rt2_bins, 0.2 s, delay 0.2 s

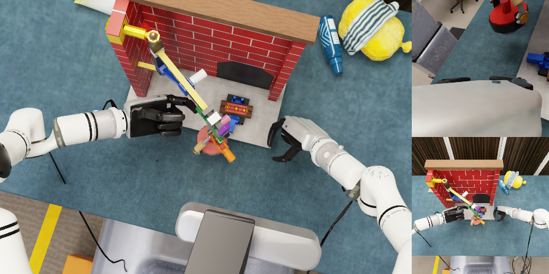R 414 -125 110, -55 58 -60, 83 40 -38, 28, tips -13 75 128, -11 126 134, -17 90 80, -35 89 75, -54 94 72. L 421 67 289, 14 -79 59, 57 -43 -70, 37, tips 20 66 130, 23 125 136, 24 86 78, 40 87 71, 58 93 65. Camera 195 -17 1360, 17 4 -98, 21 -98 0

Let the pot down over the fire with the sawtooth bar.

0 128 128 128 128 128 128 168 128 128 128 128 128 128 128 128 128 128 128 128 128 128 128 130 121 134 127 129 128 146 128 128 128 128 128 128 128 128 128 128 128 128 128 128 128
